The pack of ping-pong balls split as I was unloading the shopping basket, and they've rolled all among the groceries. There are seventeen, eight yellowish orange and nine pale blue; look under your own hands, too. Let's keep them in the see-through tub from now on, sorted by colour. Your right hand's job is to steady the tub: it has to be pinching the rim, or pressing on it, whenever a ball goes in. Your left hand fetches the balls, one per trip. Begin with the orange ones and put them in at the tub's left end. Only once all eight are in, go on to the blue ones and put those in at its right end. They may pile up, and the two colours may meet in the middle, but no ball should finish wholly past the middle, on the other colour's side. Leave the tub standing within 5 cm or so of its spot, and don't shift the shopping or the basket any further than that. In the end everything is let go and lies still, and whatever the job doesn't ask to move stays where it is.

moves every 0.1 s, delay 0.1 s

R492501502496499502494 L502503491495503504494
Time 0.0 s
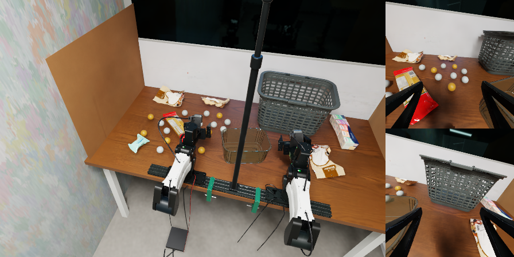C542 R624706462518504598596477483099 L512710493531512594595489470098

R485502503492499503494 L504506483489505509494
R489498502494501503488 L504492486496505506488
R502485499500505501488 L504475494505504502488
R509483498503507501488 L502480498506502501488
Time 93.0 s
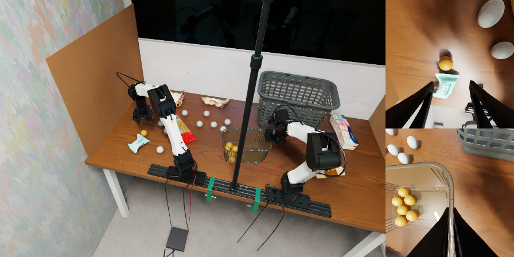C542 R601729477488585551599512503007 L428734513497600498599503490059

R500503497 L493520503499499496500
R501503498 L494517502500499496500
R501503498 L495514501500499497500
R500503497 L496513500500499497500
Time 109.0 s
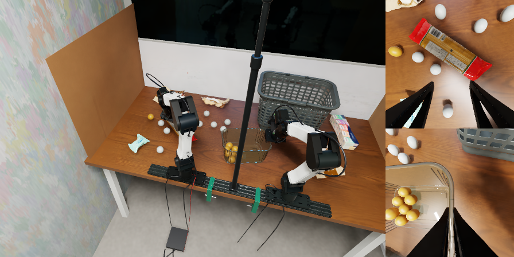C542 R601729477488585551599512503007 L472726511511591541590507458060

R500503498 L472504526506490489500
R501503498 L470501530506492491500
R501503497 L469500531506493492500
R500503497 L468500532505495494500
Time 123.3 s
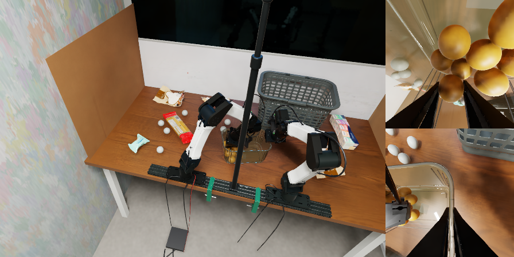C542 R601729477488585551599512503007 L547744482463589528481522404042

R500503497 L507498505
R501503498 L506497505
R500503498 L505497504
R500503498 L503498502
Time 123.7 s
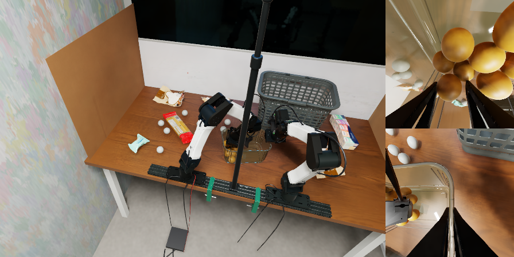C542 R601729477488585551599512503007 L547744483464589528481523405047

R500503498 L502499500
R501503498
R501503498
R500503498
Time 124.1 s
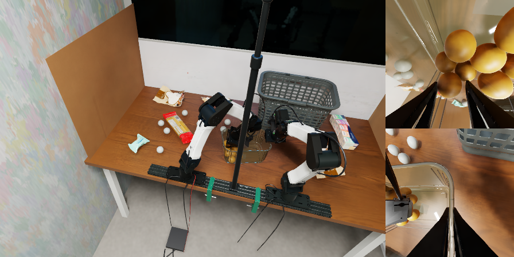C542 R601729477488585551599512503007 L548744483465589529481524405047

R500503498
R500503498
R500503498
R501503498
R501503498 L504484495
R500503498 L507467491
R500503498 L510449494500498496513
R500503498 L513438498500496492513
R500503498 L512430507500492485507
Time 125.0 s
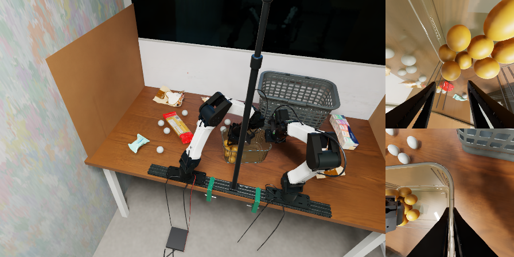C542 R601729477488585551599512503007 L549734482462588527480521404056

R500503498 L511428513499489480500
R501503498 L504436521497486478500
R501503498 L500444527495486479500
R500503498 L496469527494489481500
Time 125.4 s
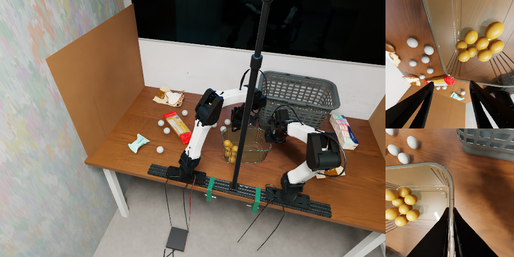C542 R601729477488585551599512503007 L553715488472593525492523403060

R500503498 L496492527494492484500
R500503498 L494514523493495487500
R501503498 L494522521493495487500
R501503498 L491531516492496489500
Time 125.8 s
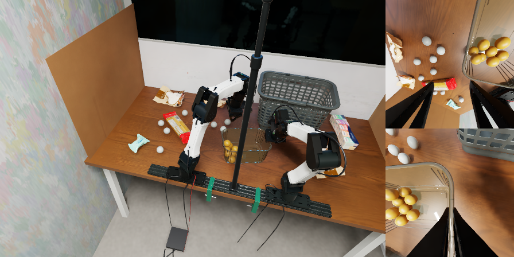C542 R601729477488585551599512503007 L551707500487597521510523403060

R500503498 L491534513491496489500
R500503498 L492534510491496490500
R500503498 L493535509492496490500
R500503498 L495538508492497492500
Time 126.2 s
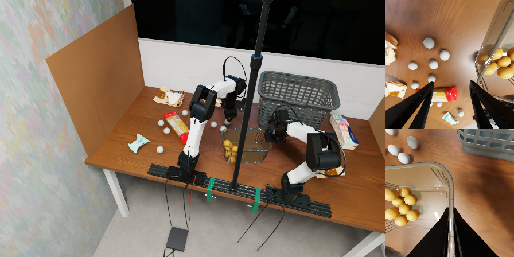C542 R601729477488585551599512503007 L548718510499598518520518404060

R501503498 L495540506492498494500
R501503498 L496531500492500496500
R500503498 L497527498493501498500
R500503498 L498524499495501498500
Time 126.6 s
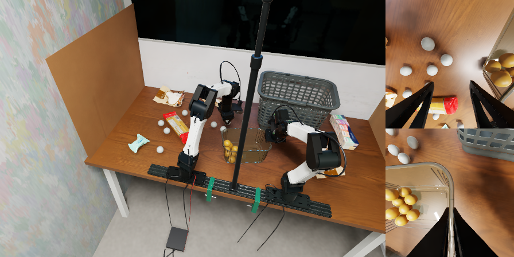C542 R601729477488585551599512503007 L547727515504599515525514404060

R500503498 L498523498495501499500
R501503498 L496523497494501500500
R501503498 L497520497495501499500
R500503498 L497519497496501499500
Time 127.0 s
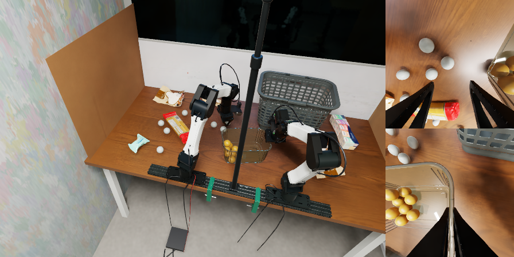C542 R601729477488585551599512503007 L547732517504599515524513404060

R500503498 L496516495496501499500
R500503498 L496516495495501499500
R500503498 L496516495495501500500
R501503498 L497517495495500500500
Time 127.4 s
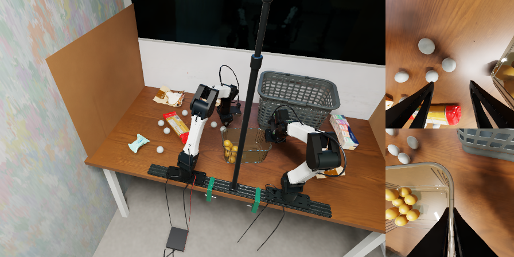C542 R601729477488585551599512503007 L547735519505599515524514404060

R501503498 L498517495496500499500
R500503498 L497513494496500499500
R500503498 L496511492495500499500
R500503498 L497509492495500500500
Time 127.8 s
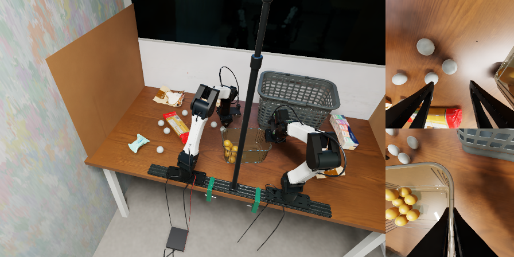C542 R601729477488585551599512503007 L547737520505599515524514404060

R501503498 L497509492495501500500
R501503498 L497509492495501499500
R500503498 L498507492496501499500
R500503498 L498507493496500499500
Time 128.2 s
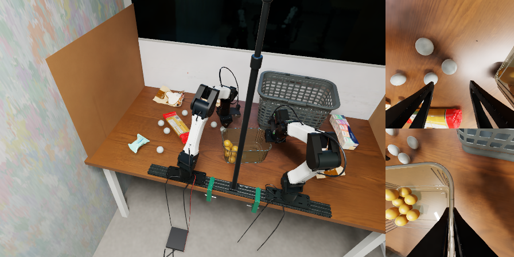C542 R601729477488585551599512503007 L547738519505599514524512404060

R500503498 L499504495
R501503498 L499502497
R501503498 L499501498
R500503498
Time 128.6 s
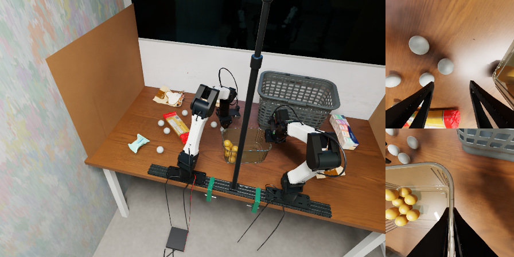C542 R601729477488585551599512503007 L546739518506599511524509403060

R500503498
R500503498
R500503498 L501508507
R501503498 L501516513
R501503498 L502515513
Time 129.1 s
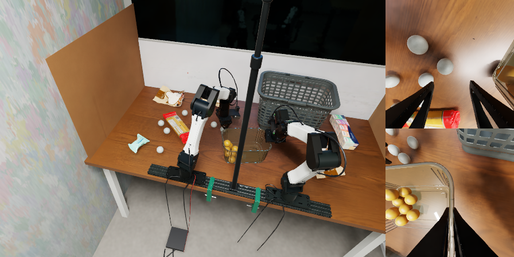C542 R601729477488585551599512503007 L546741518505599510524508403060

R500503498 L504513514
R500503498 L507508515504501499500
R500503498 L507506514504501499500
R500503498 L505506512503500499500
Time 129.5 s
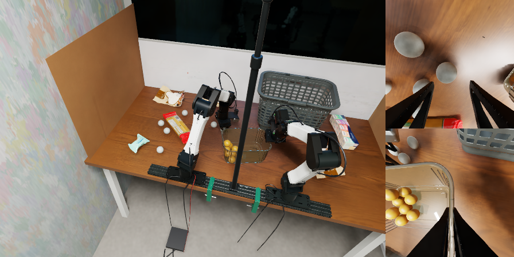C542 R601729477488585551599512503007 L546747520504600508524507403060

R501503498 L505505512503500499500
R501503498 L505505511503500499500
R500503498 L504503510
R500503498 L504503509503500499500
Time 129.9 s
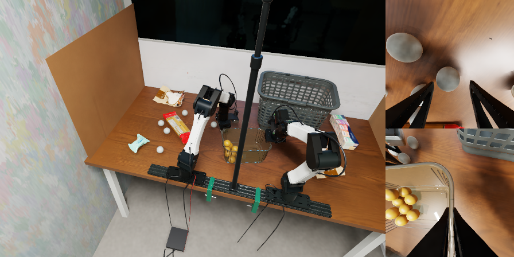C542 R601729477488585551599512503007 L546751521504600508524507403060

R500503498 L504503509
R500503498 L503506508
R501503498 L502506506
R501503498 L502503505
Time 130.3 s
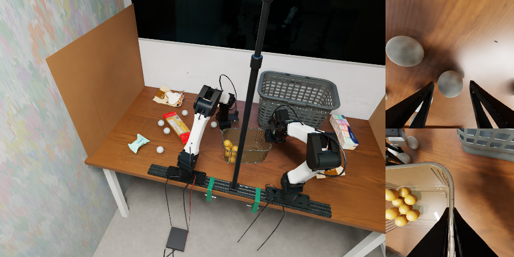C542 R601729477488585551599512503007 L547753522505599510524508403060

R500503498 L501501504
R500503498 L501500504
R500503498 L501500504
R501503498 L501501504501500500494
R501503498 L501501503501500500494
R500503498 L501501503501500500488
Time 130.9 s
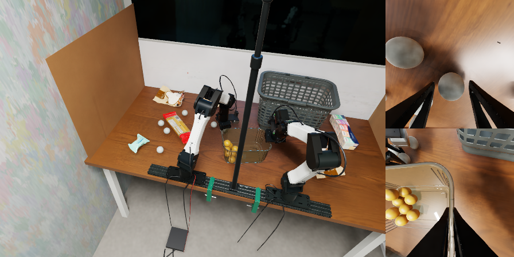C542 R601729477488585551599512503007 L547753523505599510524508403056

R500503498 L501499503501500500488
R500503498 L501499502501500500488
R500503498 L500499502501500500488
R501503498 L500499502501500500488
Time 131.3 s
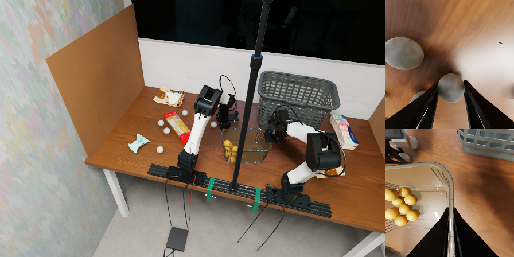C542 R601729477488585551599512503007 L547754523505599510524509403039

R501503498 L500499501501500500488
R500503498 L500499501501500500488
R500503498 L500499501500500500494
R500503498 L499499500500500501494
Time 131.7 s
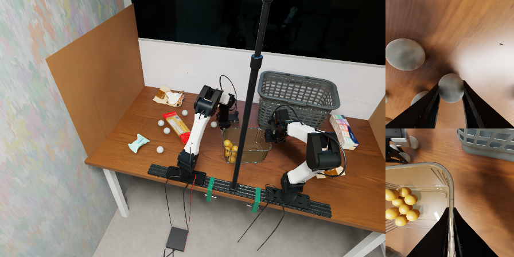C542 R601729477488585551599512503007 L548754523506599511524509403034

R501503498 L500499500500500501494
R501503498 L500499500500500500504
R500503498
R500503498
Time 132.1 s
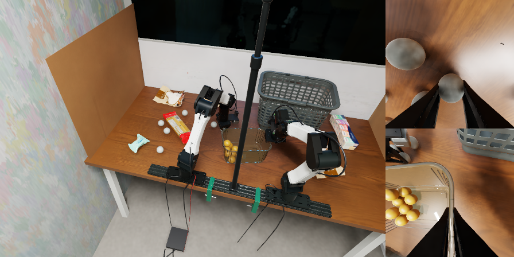C542 R601729477488585551599512503007 L548754523505599511524509403034

R500503498 L504482496
R500503498 L507464492
R501503498 L515444490503497493500
R501503498 L523426489506494485500
R500503498 L529419480507491478500
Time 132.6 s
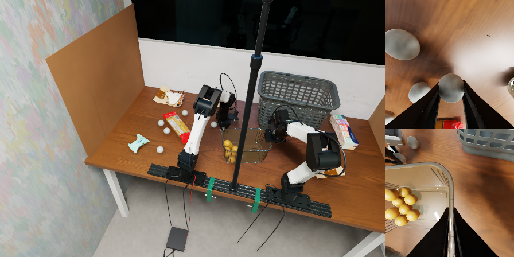C542 R601729477488585551599512503007 L546747519503600506525505403034

R500503498 L531422472506489474500
R500503498 L528439461502488475500
R501503498 L524456455499489477500
R501503498 L522468453497489479500
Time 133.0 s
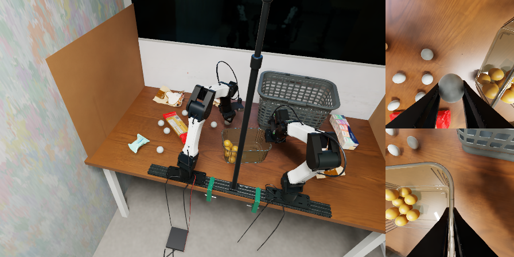C542 R601729477488585551599512503007 L553726514522596516533508406034

R500503498 L521473453497490480500
R500503498 L516479465497492484500
R500503498 L515482464497492485500
R500503498 L516485462497492484500
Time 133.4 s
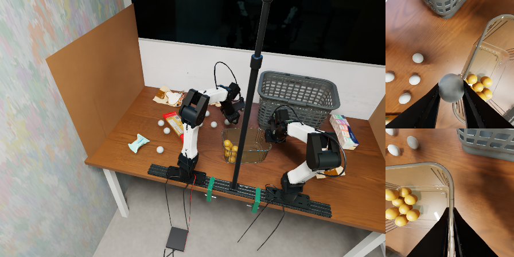C542 R601729477488585551599512503007 L559718502538590520543502410034

R500503498 L521492457497492483500
R501503498 L524497459498491482500
R501503498 L525510464496491484500
R500503498 L524519470495491487500
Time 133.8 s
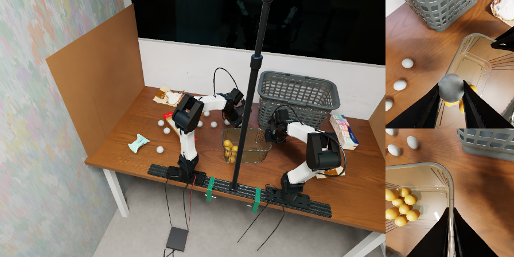C542 R601729477488585551599512503007 L567716491552582524547496412034

R500503498 L523526478495491490500
R500503498 L522528483496492493500
R501503498 L521533487496493497500
R501503498 L520539488495495501500
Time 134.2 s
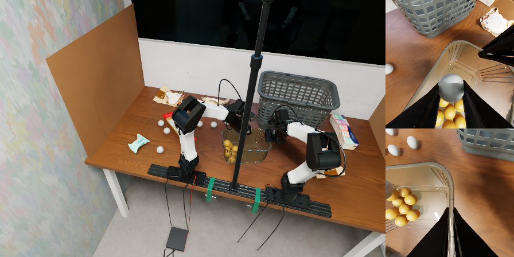C542 R601729477488585551599512503007 L577723485561575526550489414034

R500503498 L519539490496496502500
R500503498 L518536492497497501500
R500503498 L510525493498497501500
R501503498 L508523493498497501500
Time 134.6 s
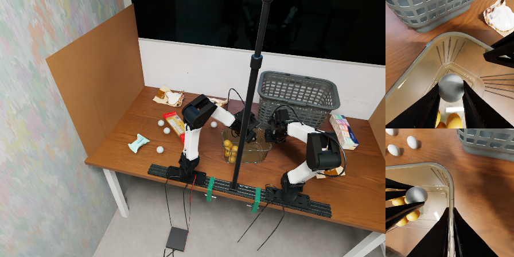C542 R601729477488585551599512503007 L584734483560576526552487415034

R501503498 L509520494
R500503498 L508520494
R500503498 L506519494
R500503498 L506515495
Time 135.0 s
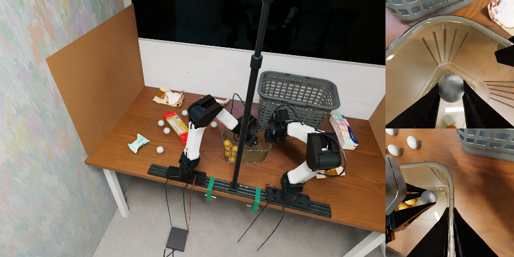C542 R601729477488585551599512503007 L588740483560576526553487416034

R500503498 L505513495
R500503498 L504510496
R501503498 L504508496
R501503498 L505507496
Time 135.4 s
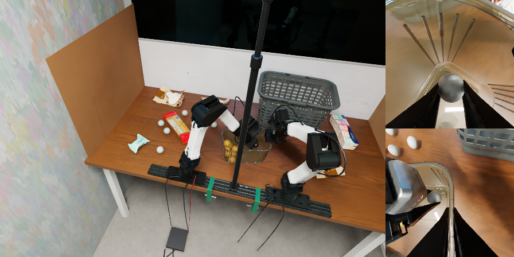C542 R601729477488585551599512503007 L589744482559576526553487416034

R500503498 L506508496
R500503498 L506508497
R500503498 L505505497
R501503498 L504501497
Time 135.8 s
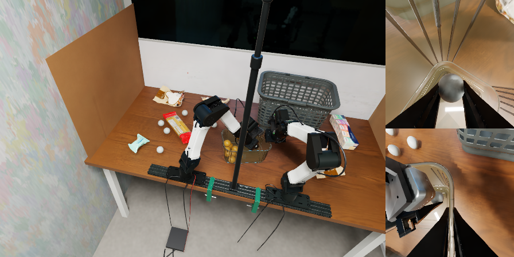C542 R601729477488585551599512503007 L590747482558577526553487416034

R501503498 L504498497
R500503498 L504497497
R500503498 L504498497500500498514
R500503498 L504498497500500498514
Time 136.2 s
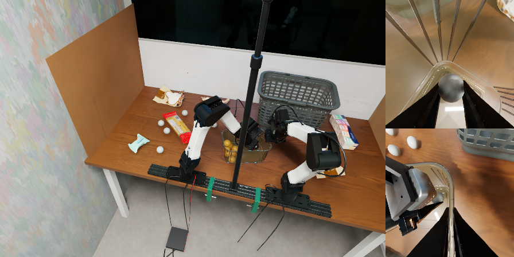C542 R601729477488585551599512503007 L590748482558577526553487416036

R500503498 L503500497500500499509
R501503498 L501501498
R501503498
R500503498
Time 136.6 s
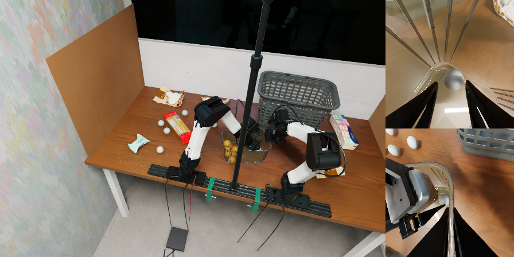C542 R601729477488585551599512503007 L591747482560576526553487416047

R500503498
R500503498
R501503498
R501503498
R500503498
R500503498
R500503498
R501503498
R501503498
R500503498 L491486497
R500503498 L482472495
R500503498 L470455496
R500503498 L467440501502500495500
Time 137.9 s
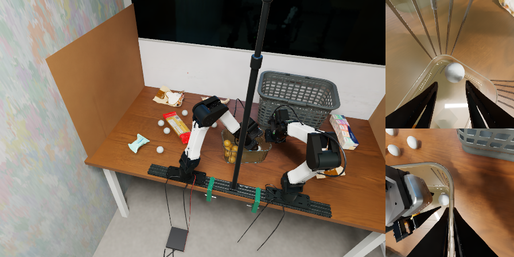C542 R601729477488585551599512503007 L586746480556579524554487417047

R501503498 L463441504502499496500
R501503498 L461449504501500499500
R500503498 L463457506499499503513
R500503498 L466459512498498505513
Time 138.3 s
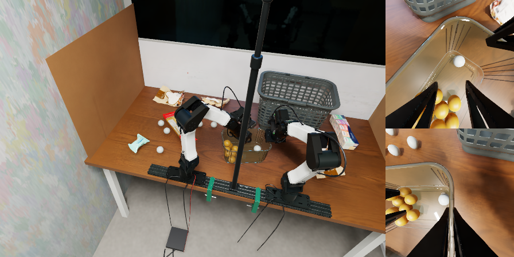C542 R601729477488585551599512503007 L573730480553581526558487420050

R500503498 L474459522498497505507
R501503498 L477460528499497504500
R501503498 L480468533500497504500
R500503498 L482478535499498506500
